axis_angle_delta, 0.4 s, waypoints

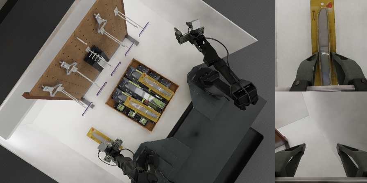R 288 -433 272, 75 -35 -56, -48 -87 -9, 69. L 243 377 75, 45 3 -89, 3 -100 -2, 28. Camera 251 54 1436, 3 -4 -100, -82 -57 0

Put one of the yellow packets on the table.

right position: 0.0 0.0 0.0; rotation: -0.26 -0.94 0.21 0.1
left position: -1.3 3.3 -2.9; rotation: -0.53 0.78 0.32 2.7; gripper: 0.0
